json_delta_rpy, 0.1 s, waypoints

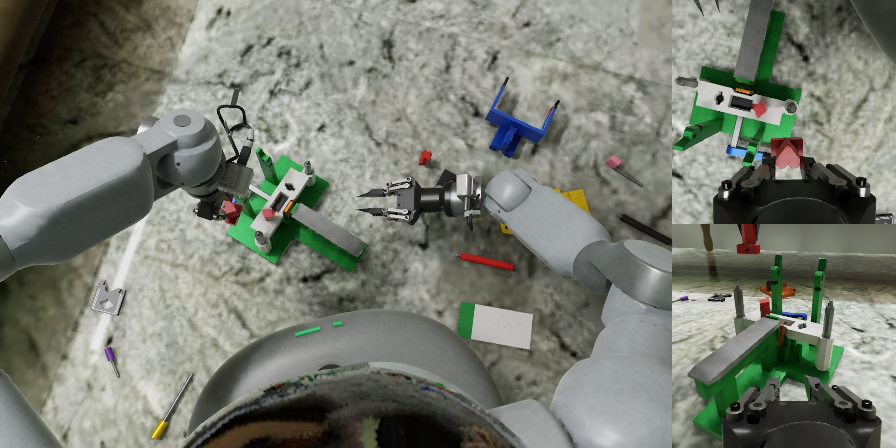R 431 -123 92, 26 87 -41, 96 -28 1, 26. L 434 130 221, 0 -1 -100, -87 49 0, 25. Camera 115 -5 1261, 24 -5 -97, -20 -98 0

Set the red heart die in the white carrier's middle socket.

{"right": {"position": {"x": -0.2, "y": -0.6, "z": -0.1}, "rotation": {"roll": -0.2, "pitch": 0.1, "yaw": 0.2}, "grip": 0.26}, "left": {"position": {"x": 29.1, "y": -57.0, "z": -20.0}, "rotation": {"roll": 0.0, "pitch": 0.1, "yaw": -6.9}, "grip": 0.00}}
